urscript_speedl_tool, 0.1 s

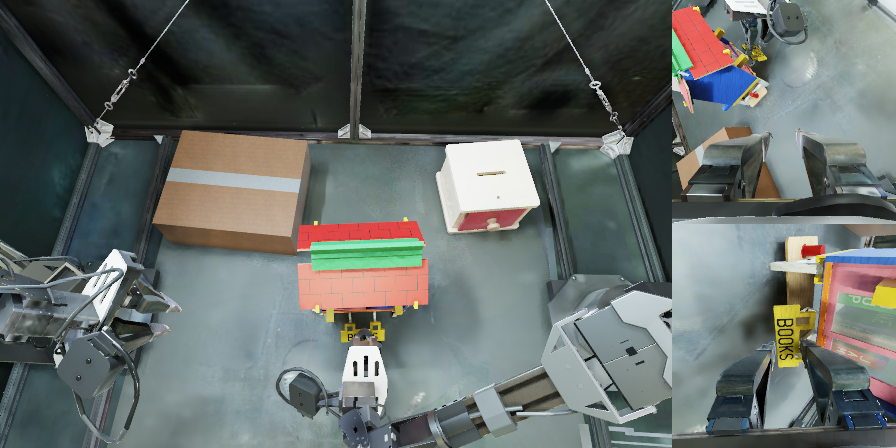R 40 727 116, 0 66 76, -1 -76 66, 22. L -236 552 117, 57 82 6, -54 42 -73, 22. Camera 792, -1 91 42, 100 1 0

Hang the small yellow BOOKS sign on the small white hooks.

speedl(in_tool([0.003, 0.000, 0.015, -0.06, -0.06, 0.01]), a=5) # right
rq_move(255) # right
speedl(in_tool([0.000, 0.000, 0.000, 0.00, 0.00, 0.00]), a=5) # left
rq_move(154) # left
